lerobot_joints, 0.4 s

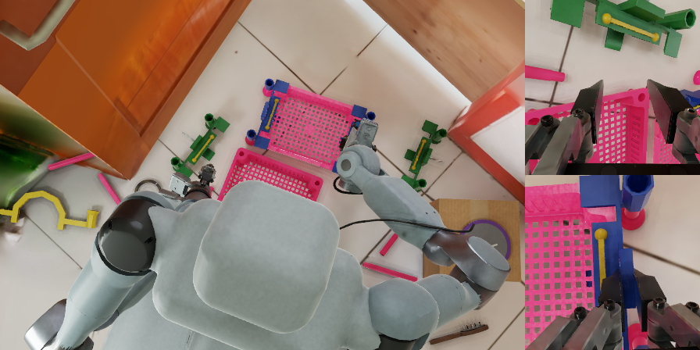R joints -31 59 -50 85 93 -15 52, 438 -107 66, 41 1 -91, 4 -100 0, 10. L joints 111 -74 -17 -116 -94 -25 -34, 204 227 120, 52 14 -85, 85 0 52, 37. Camera 1 -3 1792, 15 6 -99, 37 -93 0
{"right_j1.pos": -30.8, "right_j2.pos": 58.5, "right_j3.pos": -49.8, "right_j4.pos": 84.7, "right_j5.pos": 93.2, "right_j6.pos": -15.3, "right_j7.pos": 52.1, "right_grip.pos": 10, "left_j1.pos": 110.9, "left_j2.pos": -73.9, "left_j3.pos": -16.9, "left_j4.pos": -116.3, "left_j5.pos": -94.4, "left_j6.pos": -25.4, "left_j7.pos": -33.8, "left_grip.pos": 36}

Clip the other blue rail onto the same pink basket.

{"right_j1.pos": -30.9, "right_j2.pos": 58.6, "right_j3.pos": -49.9, "right_j4.pos": 84.5, "right_j5.pos": 93.4, "right_j6.pos": -15.6, "right_j7.pos": 52.3, "right_grip.pos": 0, "left_j1.pos": 113.9, "left_j2.pos": -77.1, "left_j3.pos": -22.2, "left_j4.pos": -115.9, "left_j5.pos": -110.8, "left_j6.pos": -27.7, "left_j7.pos": -29.1, "left_grip.pos": 36}
